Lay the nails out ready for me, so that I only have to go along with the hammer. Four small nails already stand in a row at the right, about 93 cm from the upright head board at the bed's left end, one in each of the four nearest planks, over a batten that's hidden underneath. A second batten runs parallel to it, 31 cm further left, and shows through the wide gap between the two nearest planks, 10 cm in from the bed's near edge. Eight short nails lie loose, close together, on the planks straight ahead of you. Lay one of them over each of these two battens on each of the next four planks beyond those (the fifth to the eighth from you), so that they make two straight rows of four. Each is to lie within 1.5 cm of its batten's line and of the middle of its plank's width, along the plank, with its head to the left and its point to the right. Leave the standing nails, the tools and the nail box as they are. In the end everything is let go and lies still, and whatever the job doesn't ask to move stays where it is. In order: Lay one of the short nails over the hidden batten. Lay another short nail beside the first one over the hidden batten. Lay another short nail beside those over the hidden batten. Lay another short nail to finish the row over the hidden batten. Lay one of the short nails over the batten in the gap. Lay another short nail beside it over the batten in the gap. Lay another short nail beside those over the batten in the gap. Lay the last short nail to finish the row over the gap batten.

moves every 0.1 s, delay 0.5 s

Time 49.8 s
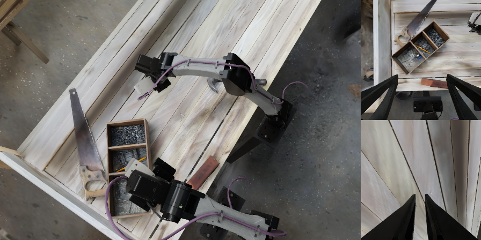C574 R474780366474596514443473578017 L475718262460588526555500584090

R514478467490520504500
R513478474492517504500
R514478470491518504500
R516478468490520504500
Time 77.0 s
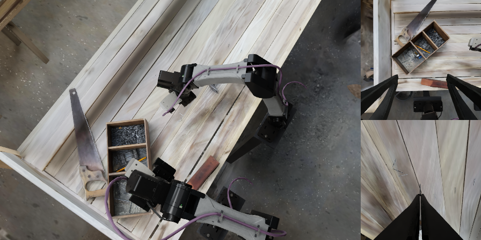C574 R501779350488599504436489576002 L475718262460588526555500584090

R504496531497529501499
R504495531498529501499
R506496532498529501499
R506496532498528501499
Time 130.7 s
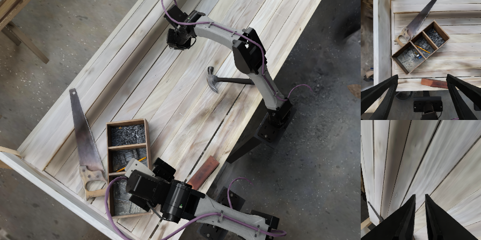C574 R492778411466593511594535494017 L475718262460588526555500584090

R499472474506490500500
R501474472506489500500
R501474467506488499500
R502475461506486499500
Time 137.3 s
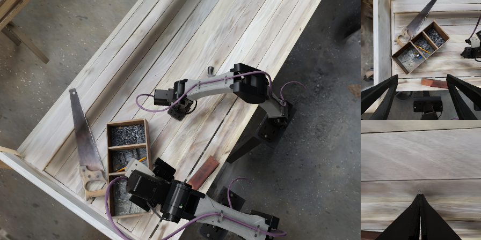C574 R500786337494600500556504583000 L475718262460588526555500584090

R503498503
R503501503501499498500
R504502503
R503500503
R501495503
R501493503
R500493503
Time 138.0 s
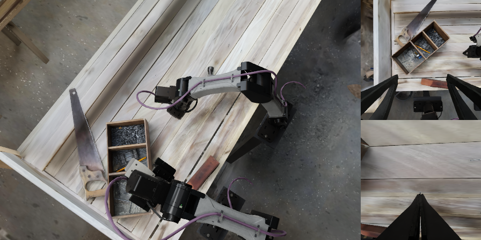C574 R499784337492600500556505583000 L475718262460588526555500584090

R500493503
R500493503
R500493503
R500493503
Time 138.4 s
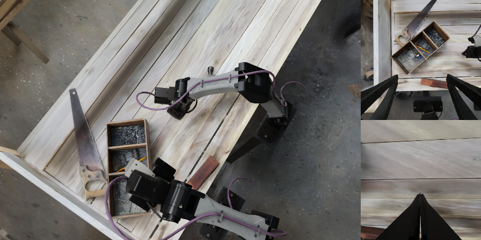C574 R500786337494600500556504583000 L475718262460588526555500584090

R500493503
R500493503
R500493502
R500494502
R500494502
R489485511499506506500
R478477520498512510500
R470472529498515514500
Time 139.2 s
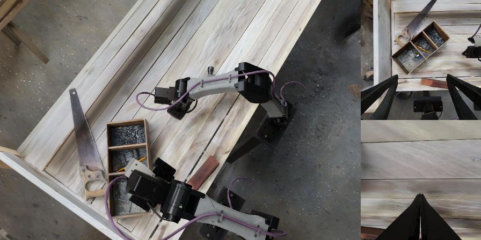C574 R500786337494600500555503584000 L475718262460588526555500584090

R466470535497518515500
R469474534496517514500
R470480535496517513500
R472487537496516512500
R475495536496515510500
R477499538495515510500
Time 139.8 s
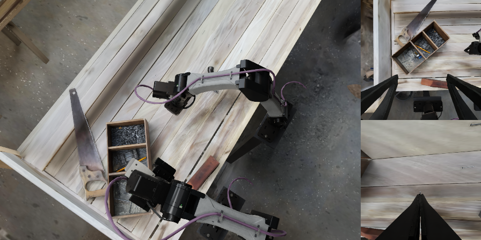C574 R496782343488599501561506579000 L475718262460588526555500584090

R478499540496515510500
R477497540496515511500
R477495542496515511500
R478495543496515511500
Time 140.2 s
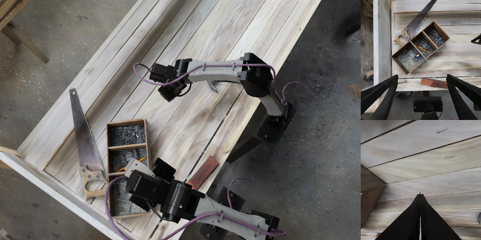C574 R487776356476597503572516567000 L475718262460588526555500584090

R480496543497514511500
R483497545497514511500
R485497546497514511500
R485496547497514512500
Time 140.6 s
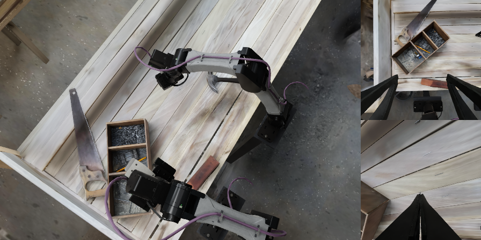C574 R484776367471596505579521558000 L475718262460588526555500584090

R487496548498514512500
R489496548498513512500
R489496549498513512500
R490496535498510510500
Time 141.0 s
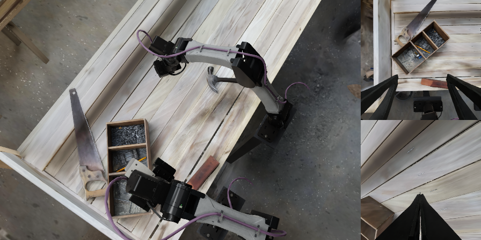C574 R480776383464593508585529544000 L475718262460588526555500584090

R491496535498510510500
R493496537498510510500
R493496545499511511500
R495497537499509509500
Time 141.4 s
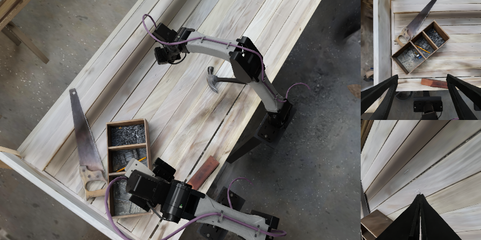C574 R479776395459590512587535534000 L475718262460588526555500584090

R499498540499510509500
R500498540499510510500
R499497546500511511500
R498497538500509510500
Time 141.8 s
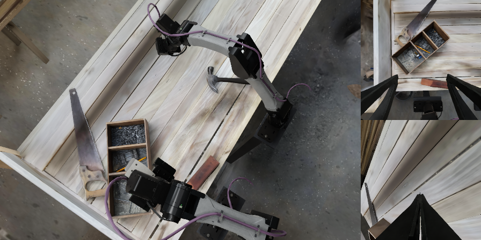C574 R479775406455588516588541525000 L475718262460588526555500584090

R501496540500509510500
R503496541500509511500
R503496546500510512500
R503497539500509510500
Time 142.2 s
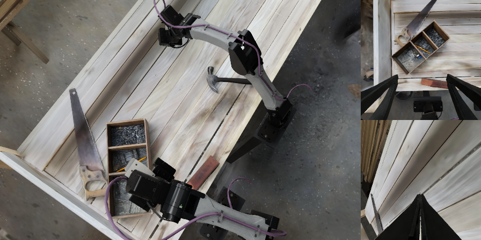C574 R481776418453586520588545516000 L475718262460588526555500584090

R505497540501509510500
R507497540501509510500
R508496545501510511500
R506496538501508510500
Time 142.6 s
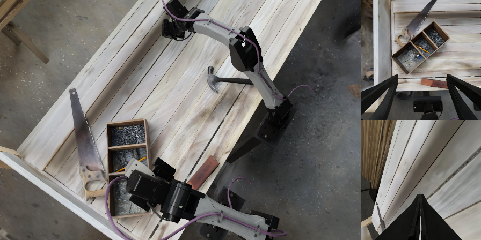C574 R484776430449583525586551507000 L475718262460588526555500584090

R510500539500509510500
R513503539500510510500
R513505542500510511500
R516511543498513511500
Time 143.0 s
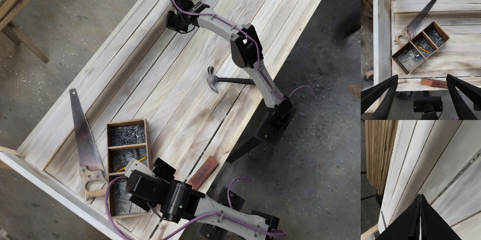C574 R487777440448580529584554500000 L475718262460588526555500584090

R517513541496514512500
R511509530497511510500
R506508521495511511500
R502506518494512511500
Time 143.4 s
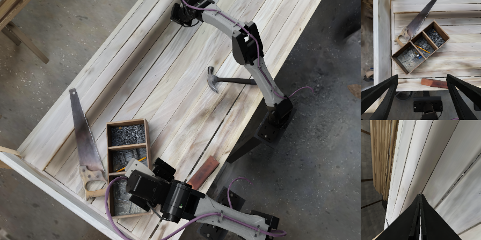C574 R493779451447578534581558492000 L475718262460588526555500584090

R497507511493512511500
R495510506493510509500
R495511501493508507500
R496511500494506506500
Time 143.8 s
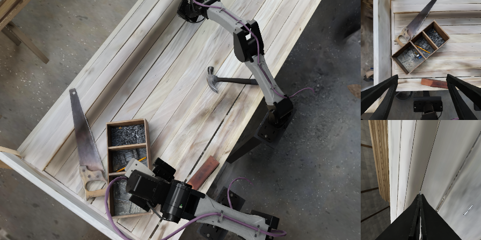C574 R500785461448577537576562478000 L475718262460588526555500584090

R497510501496505505500
R497511500497503504500
R496513499498502502500
R496512499
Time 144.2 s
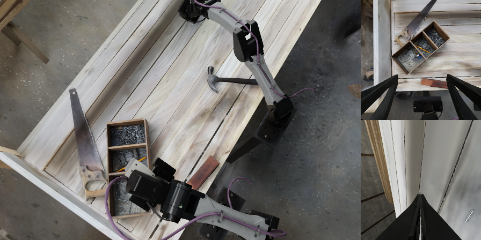C574 R501787463448577537569564465000 L475718262460588526555500584090

R495513498498500502500
R495512498
R495510499499500502514
R495507499499500502510
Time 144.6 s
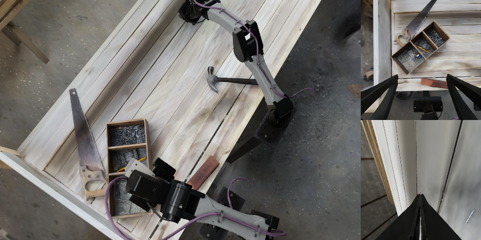C574 R501789462448577537567563461000 L475718262460588526555500584090

R495505500500500502507
R495505500
R495505500
R495505500
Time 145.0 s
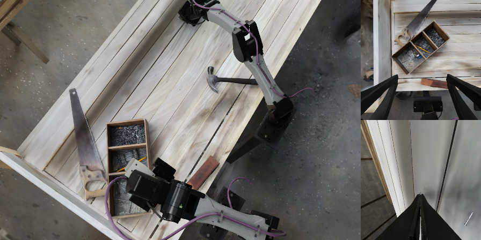C574 R501791461449578536567562460002 L475718262460588526555500584090

R495505500
R495505500
R495505500
R496505500
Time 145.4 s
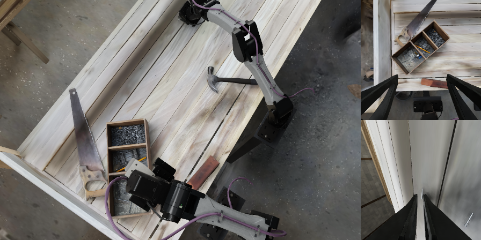C574 R501791461449578536567562460011 L475718262460588526555500584090

R497504500
R498503500
R499502500
R499502500
R499502500
R499502500
hold
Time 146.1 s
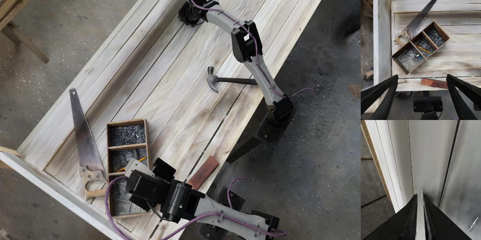C574 R500792461448577536566563460011 L475718262460588526555500584090

R499502500
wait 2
R500502499
R501502499
R499482502502500502500
R497462505505500504500
R497448500509495501500
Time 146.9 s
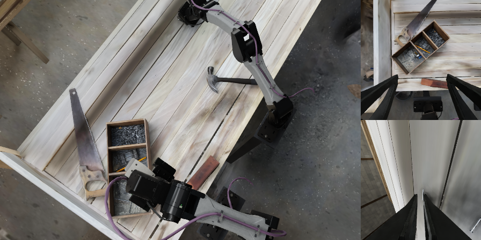C574 R500792462447577536566564460011 L475718262460588526555500584090

R497433495512491499500
R497425485515485495500
R498423477517482492500
R500429470517480489500
R503438466516479487500
R507445464515479486540
R512448463515480485540
R515448462515480486540
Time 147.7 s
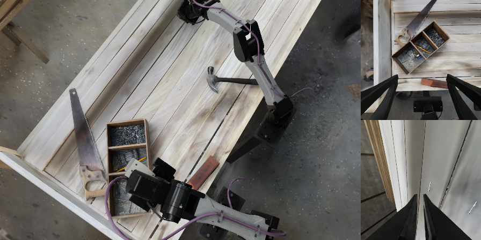C574 R499783459446576536570564469011 L475718262460588526555500584090

R516446462515480486540
R518447461515479487530
R519450461515479487510
R522456459514479487500
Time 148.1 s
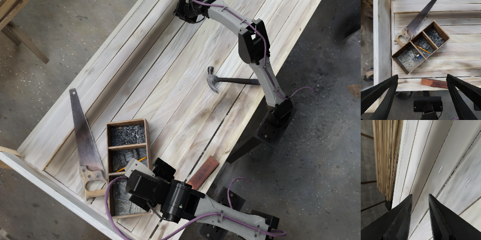C574 R498769448447578534581558492040 L475718262460588526555500584090

R523459460514479487500
R520467471512484490500
R521471470511484489500
R523476467511483488500
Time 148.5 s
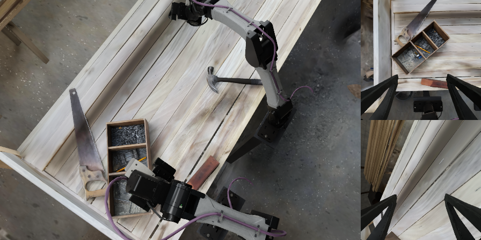C574 R500759436450581531587548515089 L475718262460588526555500584090

R527481460510480485500
R528482457510478485500
R529483460510477486500
R530486464509477486500
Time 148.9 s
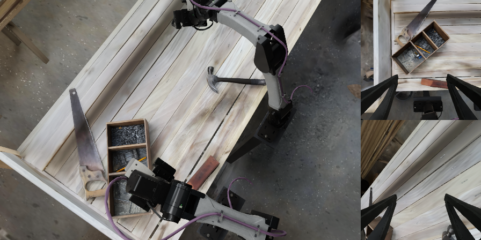C574 R504751424453583530586535538089 L475718262460588526555500584090

R524487475508483489500
R521487480508482490500
R520488480509480490500
R518488484507484493500
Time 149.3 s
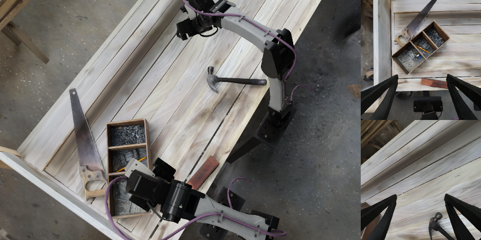C574 R509750412459588526581522554089 L475718262460588526555500584090

R516486486508485494500
R514485489508484495500
R510490492506488496500
R507493495504492497500
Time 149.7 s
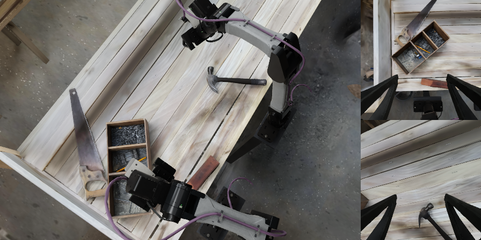C574 R514750405464591523571511569089 L475718262460588526555500584090

R506495497503496498500
R505498498502498498500
R504500499
R503503500
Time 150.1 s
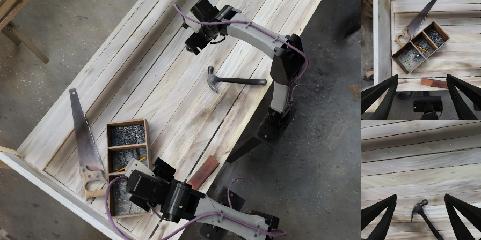C574 R517751402467592522561503579089 L475718262460588526555500584090

R502505501501500498500
R502504500
R503501500
R503498499
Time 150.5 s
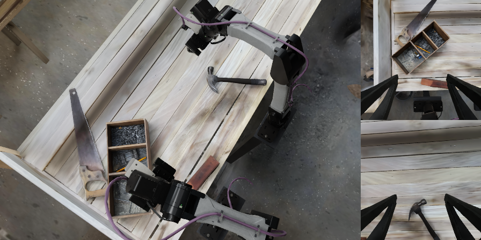C574 R517751401467592522558501582089 L475718262460588526555500584090

R503496500
R504496500
R504496500
R504496500
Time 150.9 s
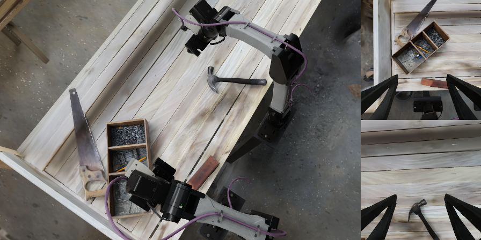C574 R517753401468592521558501582089 L475718262460588526555500584090

R504496500
R504496499
R503496499
R503496499
R502495499
R502496499
R502495499
R502495499
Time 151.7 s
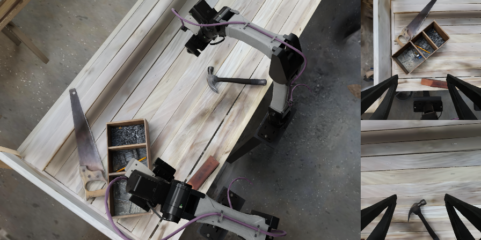C574 R517753402469593522558500582089 L475718262460588526555500584090

R502495499
R502496499
R502495499
R502496499
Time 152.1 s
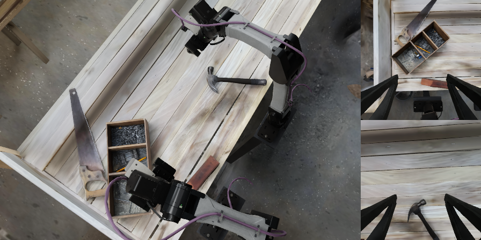C574 R517753402469593522558500582089 L475718262460588526555500584090

R502496499
R502496499
R502496499
R502496499
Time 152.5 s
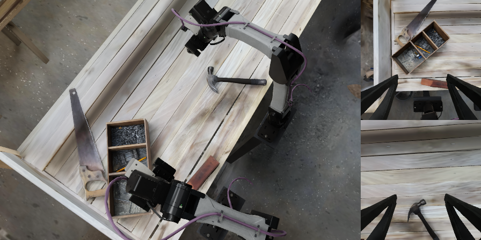C574 R517753402469593522558500582089 L475718262460588526555500584090

done
